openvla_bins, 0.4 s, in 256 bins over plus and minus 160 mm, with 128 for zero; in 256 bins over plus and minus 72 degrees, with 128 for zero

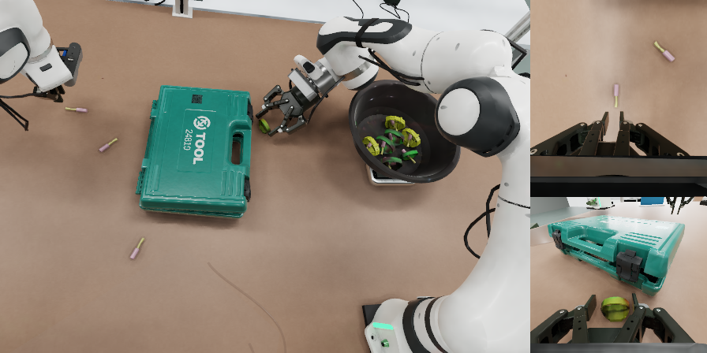R -1 -146 994, -81 57 14, -53 -81 27, 64. L -511 -203 869, -20 41 89, 2 91 -42, 23. Camera 851, 20 -42 -89

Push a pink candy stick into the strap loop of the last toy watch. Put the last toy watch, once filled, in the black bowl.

132 121 113 129 130 127 180 128 128 128 128 128 128 65
